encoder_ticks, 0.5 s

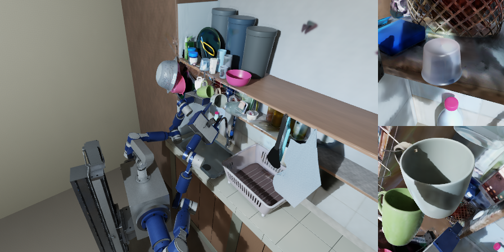R joints -44 145 68 -102 -17 56 40, 498 124 143, 77 57 30, 56 -35 -75, 86. L joints -162 -79 117 -105 20 109 -30, 647 509 33, 85 49 -20, 50 -86 0, 83. Torso joints 354. Base. Head 12 15. Camera -26 -796 765, 31 76 -56, 93 -38 0
1543,3702,2823,883,1859,2688,2506,86,207,1146,3384,858,2273,3286,1706,83,354,0,0,2048,2190,2224

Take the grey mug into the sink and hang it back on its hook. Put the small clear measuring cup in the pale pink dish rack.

1684,3661,2901,1051,1878,2610,2590,86,216,1137,3350,894,2282,3239,1727,60,354,0,0,2048,2190,2223
